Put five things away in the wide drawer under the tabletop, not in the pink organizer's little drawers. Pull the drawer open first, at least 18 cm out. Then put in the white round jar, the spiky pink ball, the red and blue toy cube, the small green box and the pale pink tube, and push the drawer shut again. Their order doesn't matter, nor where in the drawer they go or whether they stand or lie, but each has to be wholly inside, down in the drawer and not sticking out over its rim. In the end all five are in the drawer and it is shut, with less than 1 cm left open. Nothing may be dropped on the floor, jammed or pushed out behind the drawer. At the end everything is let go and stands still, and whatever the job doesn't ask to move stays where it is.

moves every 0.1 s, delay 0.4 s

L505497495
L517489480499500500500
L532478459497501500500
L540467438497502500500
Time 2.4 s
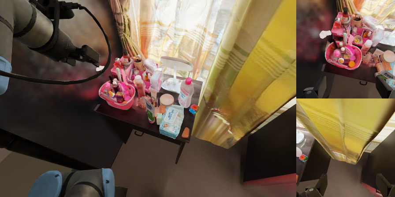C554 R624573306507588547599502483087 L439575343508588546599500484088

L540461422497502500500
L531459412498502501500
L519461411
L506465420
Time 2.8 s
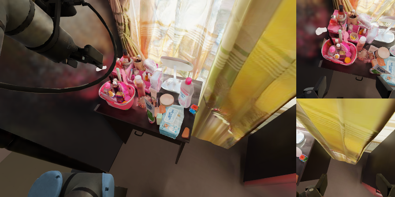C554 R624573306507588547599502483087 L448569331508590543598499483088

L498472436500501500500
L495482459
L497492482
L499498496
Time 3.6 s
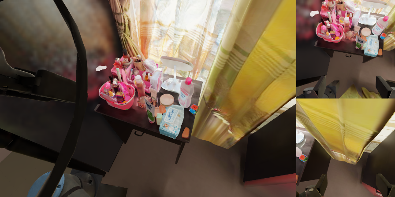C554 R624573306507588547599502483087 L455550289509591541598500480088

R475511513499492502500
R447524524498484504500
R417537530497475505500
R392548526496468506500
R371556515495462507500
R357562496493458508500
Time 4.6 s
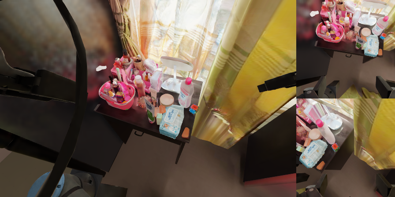C554 R567598316471590533590514540087 L455550289509591541598500480088

R422539446494471505500
R424542430494469505500
R409554400492460506500
R434545403492465505500
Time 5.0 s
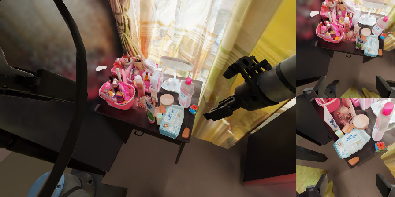C554 R535612303457589515571523567087 L455550289509591541598500480088

R455536413493470504500
R472526431494477503500
R486516457497486502500
R495507481499494500500
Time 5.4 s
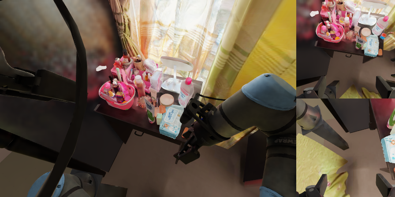C554 R507629270450585485532535588087 L455550289509591541598500480088

R499502495
hold
hold
hold
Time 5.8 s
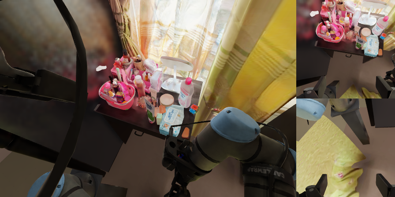C554 R501635256452583473516539591087 L455550289509591541598500480088

R497501503
R490508510504499501500
R481517522510497501500
R471527533516496501500
R463535542520494501500
R457542549524493501500
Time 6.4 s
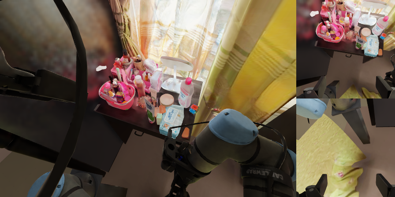C554 R500636257452584474516537591087 L455550289509591541598500480088

R455549555527492500500
R455554558530493499500
R458559559531493498500
R463560557531493497500
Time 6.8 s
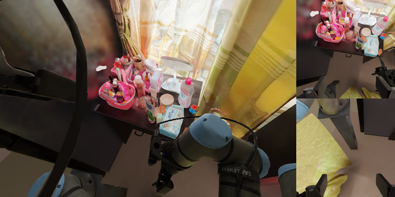C554 R485649274452588495508510599087 L455550289509591541598500480088

R470561554531493496500
R479560549530494495500
R488558544529495494500
R496553538527497494500
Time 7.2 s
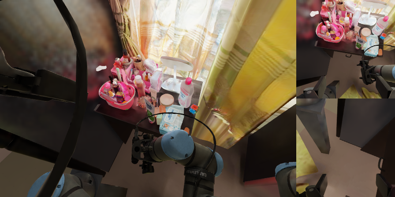C554 R470670295454585525499471596087 L455550289509591541598500480088

R503547531524498494500
R509540524520499494500
R511532518516499494500
R511524513513499496500
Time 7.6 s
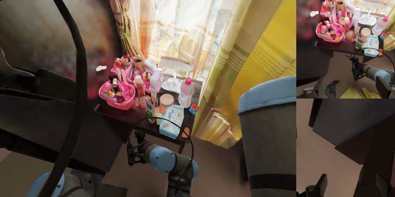C554 R466688310457575549491442581087 L455550289509591541598500480088

R508515507508499497500
R504507503503500499500
R501502500
hold
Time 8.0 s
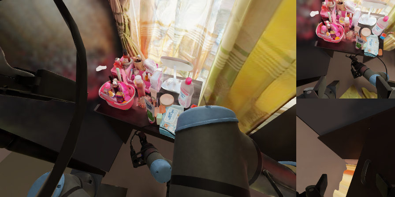C554 R469701318461564566486425565087 L455550289509591541598500480088

hold
hold
hold
R498505504
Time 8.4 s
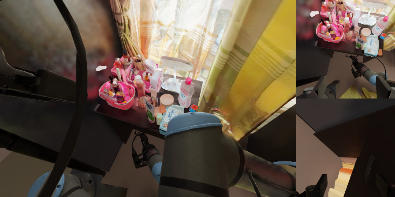C554 R470702318461564567485424564087 L455550289509591541598500480088

R496508508
R494510511
R495510511
R494510511
R494511512
R496507508
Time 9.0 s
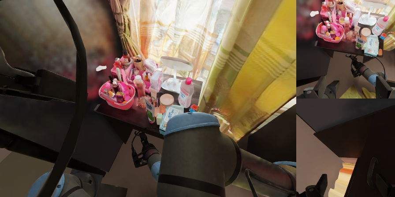C554 R468705321461564567485424564087 L455550289509591541598500480088

R499503504
R499500495
R496500490
R494499486
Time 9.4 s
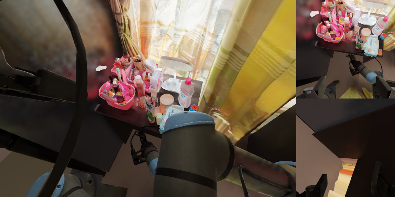C554 R467708324461564567485424564087 L455550289509591541598500480088

R494499485
R494499485
R494499485
R493499485
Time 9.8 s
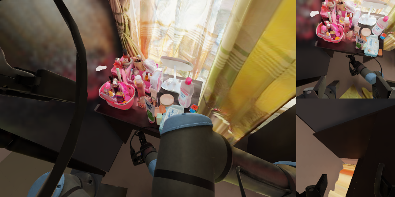C554 R466708321461564567485424564087 L455550289509591541598500480088

R493499485
R493499485
R494499485
R494499485
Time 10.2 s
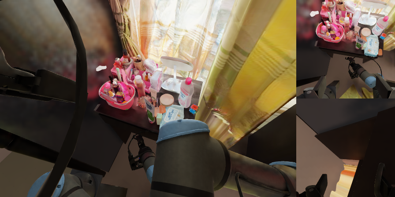C554 R464708316461564567485424564087 L455550289509591541598500480088

R494499485
R494499485
R494499485
R494499485
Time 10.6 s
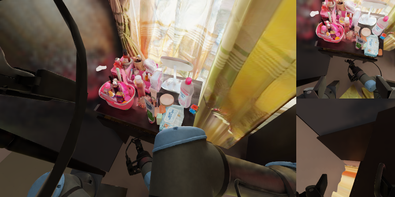C554 R461708310461564567485424564087 L455550289509591541598500480088

R494499485
R494499485
R494499485
R494499485
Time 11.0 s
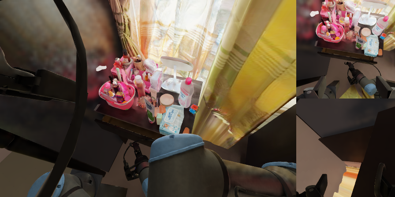C554 R459708305461564567485424564087 L455550289509591541598500480088

R494499485
R494499485
R494499485
R494499485
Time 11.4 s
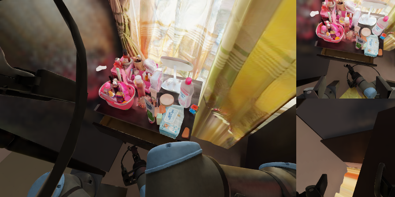C554 R457708299461564567485424564087 L455550289509591541598500480088

R494499485
R494499485
R494499485
R494499485
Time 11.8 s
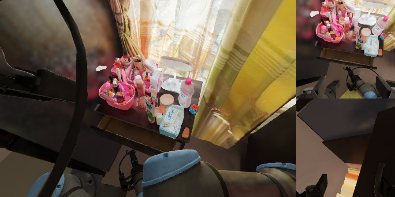C554 R455708294461564567485424564087 L455550289509591541598500480088

R493499485
R493499485
R493499485
R493498485
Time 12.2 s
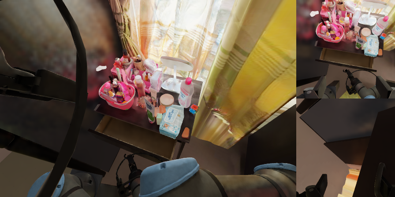C554 R452708288461564567485424564087 L455550289509591541598500480088

R493498485
R493498485
R493499485
R493499485
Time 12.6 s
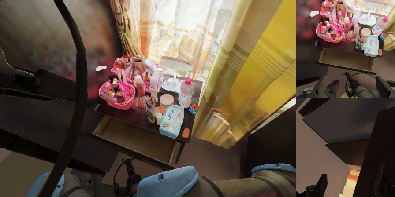C554 R450708283461564567485424564087 L455550289509591541598500480088

R493499485
R495499490
R495499490
R495499490
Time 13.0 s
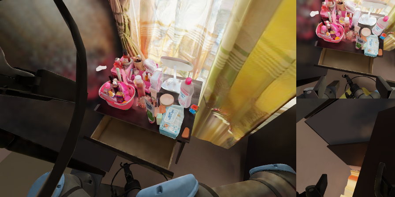C554 R449708278461564567485424564087 L455550289509591541598500480088

R495498489
R496498491
R496498491
R495499491
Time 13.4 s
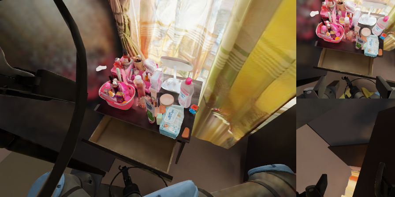C554 R447709274461564567485424564087 L455550289509591541598500480088

R496499494
R497499497
R499499499
R499498501
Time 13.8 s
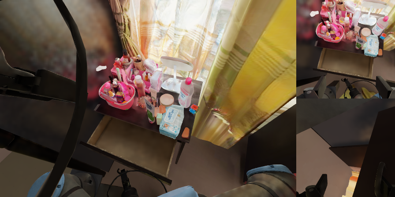C554 R446708271461564567485424564087 L455550289509591541598500480088

R500498503
R502494502
R504491501
R505489499
R504489498
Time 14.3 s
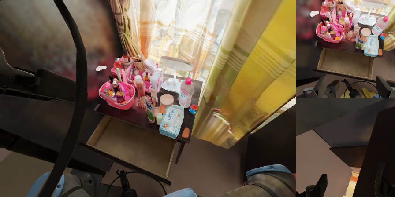C554 R445708270461564567485424564087 L455550289509591541598500480088

R504489497
R504488498
R503492499
R501496500
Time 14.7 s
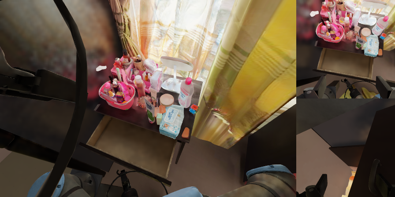C554 R447706270461564567485424564087 L455550289509591541598500480088

hold
hold
R501498499499499500500
R504494497496496499500
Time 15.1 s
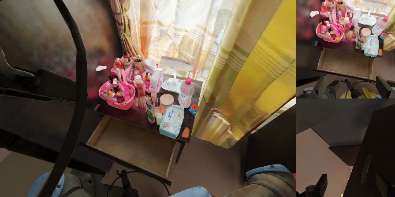C554 R448703270461564567485424564087 L455550289509591541598500480088

R509488493491492498500
R514481489487487498500
R518474484485483499500
R521467478484479500500
R523459473485476503500
R526453470486474505500
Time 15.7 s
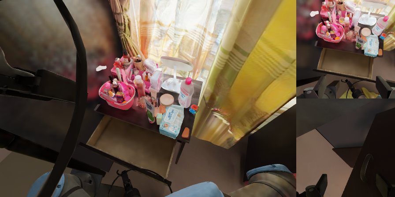C554 R451700267457570557478431569087 L455550289509591541598500480088

R528450469488473508500
R529450470491475509500
R527455472494478510500
R523464478496483508500
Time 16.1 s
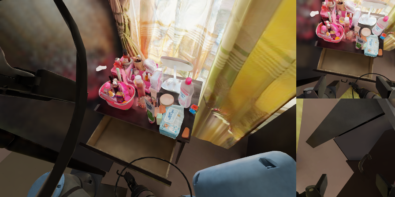C554 R459686258443577527458444572087 L455550289509591541598500480088

R515477486498489505500
R507489495499495502500
R501497499
R500499501
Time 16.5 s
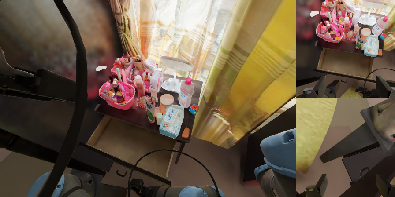C554 R469670247430572501445445563087 L455550289509591541598500480088

hold
hold
R500498502501499501500
R501497505502498500500
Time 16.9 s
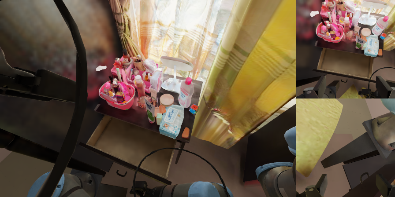C554 R471667246429570498443445561087 L455550289509591541598500480088

R502495509505496500500
R504493514507494499500
R505489518509492500500
R507487523511491500500
R509485525513489499500
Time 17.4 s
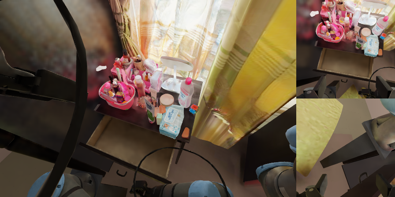C554 R471666247429571498442443558087 L455550289509591541598500480088

R511484528514488499500
R512481529515487499500
R515481530515487499500
R517480530516486498500
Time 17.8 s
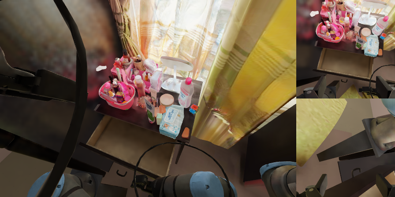C554 R475662256430572499434436540087 L455550289509591541598500480088

R519480530515486498500
R519479528515486499500
R520479527514486499500
R521480524514487499500
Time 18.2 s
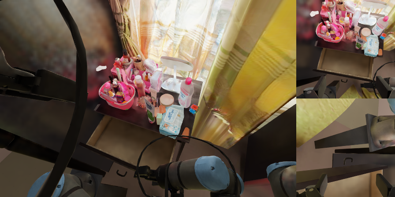C554 R479656265432573501428433519087 L455550289509591541598500480088

R521482522513488499500
R519483519512489499500
R517486516510490499500
R514487513508492499500
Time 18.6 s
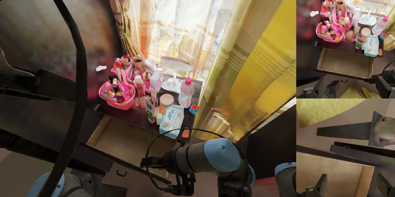C554 R487649275433574503426433493087 L455550289509591541598500480088

R511491509506495499500
R507494506504497499500
R503497503
R501499502
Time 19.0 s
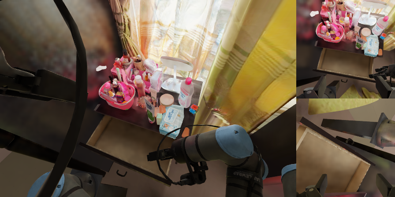C554 R494643281434575504427437473087 L455550289509591541598500480088

hold
hold
hold
hold
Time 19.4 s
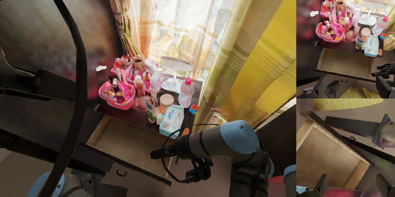C554 R495642283434575505427438470087 L455550289509591541598500480088

R500500504502498500500
R499501508504495500500
R499502514507493499500
R499503518509491499500
R499504522511490498500
R500505525513488498500
R500506528514487498500
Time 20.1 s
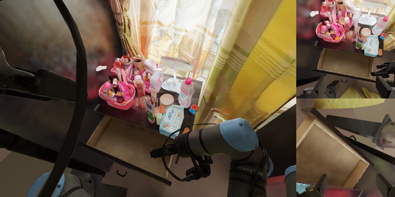C554 R495642285434575505429440464087 L455550289509591541598500480088

R502507531515485498500
R502508533515484497500
R504509535516484497500
R505510536516484497500
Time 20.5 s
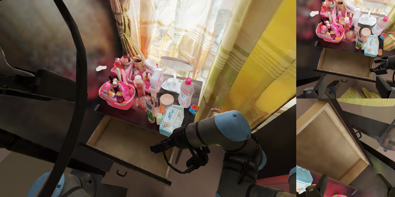C554 R495644295435576508435450442087 L455550289509591541598500480088

R507511536516484497500
R508511536516484497500
R509511535515485497500
R509511533515486497500
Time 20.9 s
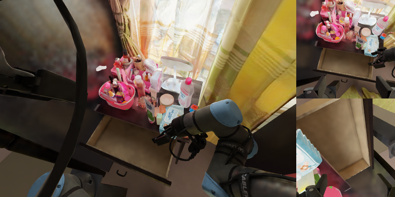C554 R496647307436576510446464424087 L455550289509591541598500480088

R509510530513487497500
R510510527512488497500
R509509524510490498500
R508508519509492498500
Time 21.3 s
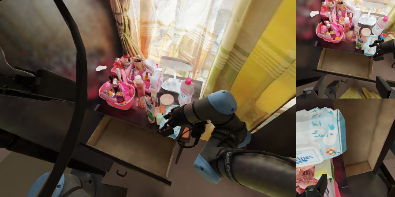C554 R499650320437576512461482409087 L455550289509591541598500480088

R506506514506494499500
R504503509504496499500
R502502504
hold
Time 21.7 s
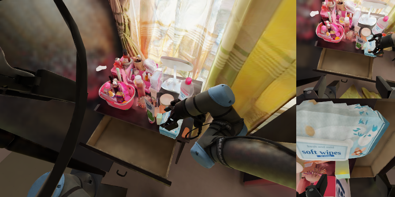C554 R503654329437577515475498403087 L455550289509591541598500480088

hold
hold
hold
R497505501500500500460
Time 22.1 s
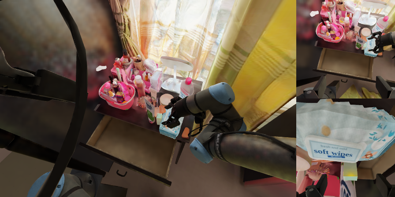C554 R504654331437576515477500403087 L455550289509591541598500480088

R494508502500500500460
R494506502500500500460
R497502501500500500469
R496503501500500500484
R493506501500500500495
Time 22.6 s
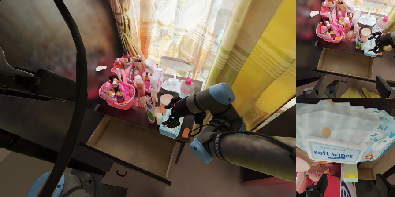C554 R503656331437577515477500403072 L455550289509591541598500480088

R491508501
R491509501
R493507501
R494505501
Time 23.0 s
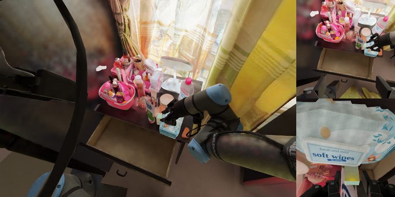C554 R502658332438577515477500403041 L455550289509591541598500480088

R497502500500500500460
R498501500500500500460
R499499499500500500460
R499499499500500500473
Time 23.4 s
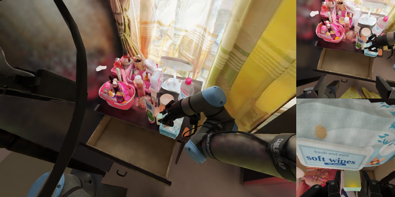C554 R499660332438577515477500403041 L455550289509591541598500480088

R499499499500500500475
R499499499500500501475
R499499499500499501475
hold
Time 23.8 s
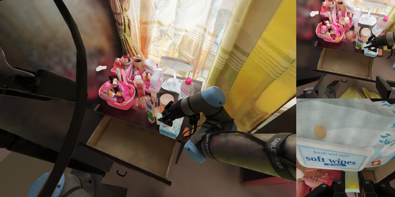C554 R499661332438577515477500403025 L455550289509591541598500480088

hold
hold
hold
R498497497
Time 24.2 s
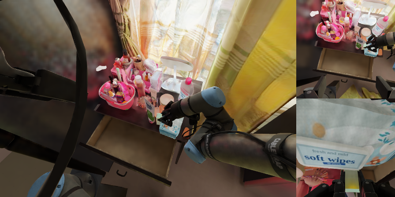C554 R499661332437576515478500403025 L455550289509591541598500480088

R497493494
R496490491
R496489490
R496489489
R496489490
R496490490
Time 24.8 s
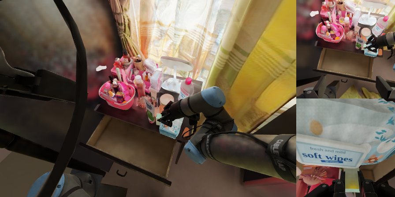C554 R498659331437576515478500403024 L455550289509591541598500480088

R496490490
R496489489
R497489490
R496489490
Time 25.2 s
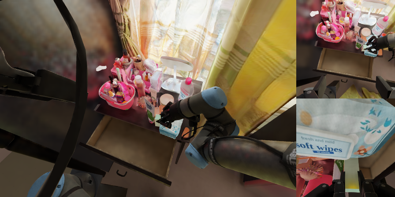C554 R497655327437576515478500403024 L455550289509591541598500480088

R496490490
R496489490
R497490490
R498493493
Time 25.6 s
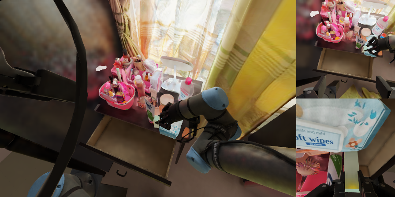C554 R495651323437576515478500403024 L455550289509591541598500480088

R499497496
hold
hold
R497499495498501498490
